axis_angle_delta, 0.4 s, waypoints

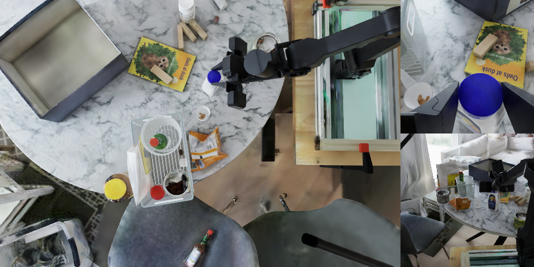R 433 68 135, 81 -1 -59, -1 -100 0, 35. Camera 471 292 944, 0 -8 -100, -100 -2 0

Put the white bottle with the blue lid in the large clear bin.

position: 0.0 -0.1 0.1; rotation: -0.01 0.00 1.00 13.9; gripper: 5.5
